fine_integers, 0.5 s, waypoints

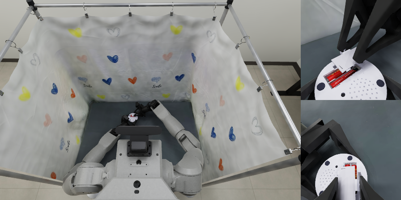R 566 72 65, -13 84 -53, 98 2 -21, 28. L 542 94 31, 75 -62 -25, -63 -78 2, 85. Camera -87 -35 1385, 52 -2 -86, -1 -100 2
56620,7216,6504,-16379,-14892,-6761,2808,54228,9409,3057,20715,-7168,15972,8519

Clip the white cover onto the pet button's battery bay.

56550,8016,6103,-16335,-14923,-6774,2217,54253,9416,3283,20711,-7172,15969,4479
